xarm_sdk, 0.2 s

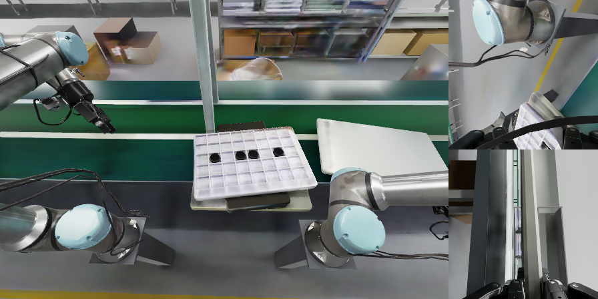R 191 -855 69, 98 22 3, -2 -2 100, 20. L 281 377 306, -49 -60 -64, 64 25 -73, 55. Camera -124 -23 744, 60 2 -80, 2 -100 -1
right.set_servo_cartesian([191.1, -854.7, 68.9, 88.5, -0.8, 102.7])
right.set_gripper_position(199)
left.set_servo_cartesian([280.8, 376.6, 306.4, -131.2, 14.8, 128.1])
left.set_gripper_position(530)

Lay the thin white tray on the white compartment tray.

right.set_servo_cartesian([196.9, -846.9, 89.8, 88.5, -0.8, 103.6])
right.set_gripper_position(0)
left.set_servo_cartesian([286.9, 371.5, 305.3, -125.6, 20.7, 129.7])
left.set_gripper_position(462)
